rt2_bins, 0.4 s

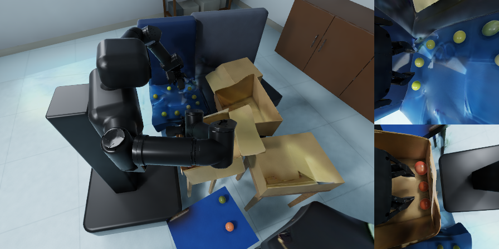R 285 -35 180, 1 3 -100, 24 97 3, 54. L 379 604 74, 16 34 -93, -99 3 -16, 57. Camera 110 -566 1126, 17 57 -80, 96 -28 0

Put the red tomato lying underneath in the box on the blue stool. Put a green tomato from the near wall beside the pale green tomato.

0 119 130 98 128 128 128 125 132 138 105 128 128 128 116
